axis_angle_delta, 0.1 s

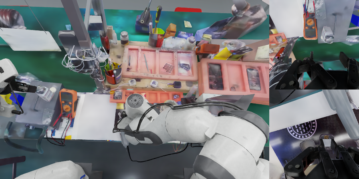R 323 39 30, -1 2 -100, 29 96 2, 23. L 356 487 384, 31 -5 -95, 16 99 1, 67. Camera 74 35 1075, 39 0 -92, 4 -100 2

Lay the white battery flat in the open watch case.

right position: 0.3 0.2 -0.1; rotation: -0.74 -0.39 0.55 1.8; gripper: 0.0
left gripper: 6.8
